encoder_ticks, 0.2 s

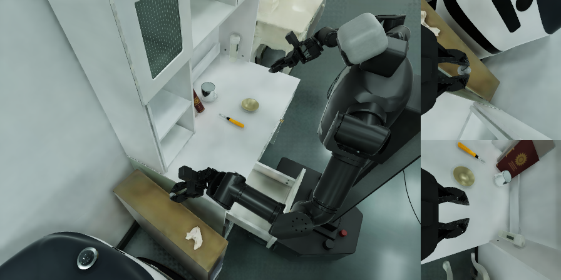R joints 38 -70 -24 -128 -89 33 -32, 430 -373 168, 69 2 -73, 3 -100 0, 37. L joints -2 43 -4 -93 70 29 43, 521 504 61, 65 39 -65, 52 -86 0, 24. Camera 160 805 1118, 28 -50 -82, -87 -49 0
2478,1247,1779,587,1036,2428,1689,37,2022,2536,2006,995,2839,2377,2536,24

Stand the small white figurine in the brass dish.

2478,1247,1779,587,1036,2428,1689,38,2073,2512,2049,873,2829,2430,2565,0
